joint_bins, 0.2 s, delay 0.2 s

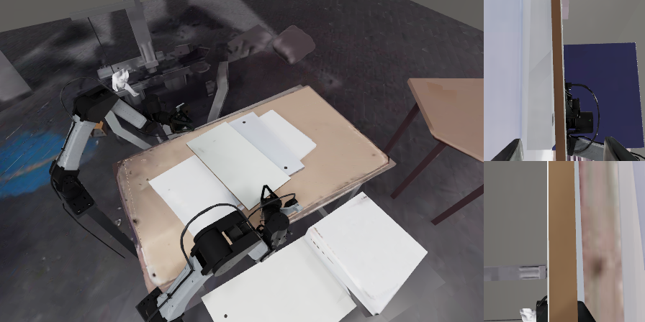R joints -10 133 60 72 -62 90, 501 -246 89, 62 79 -1, -2 1 -100, 9. L joints 6 139 74 64 73 -89, 513 204 89, 39 -92 -1, 2 0 100, 41. Camera 113 -516 873, 42 43 -80, 70 -71 -1

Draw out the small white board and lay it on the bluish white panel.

128 129 128 130 128 129 0 128 128 128 128 128 128 108
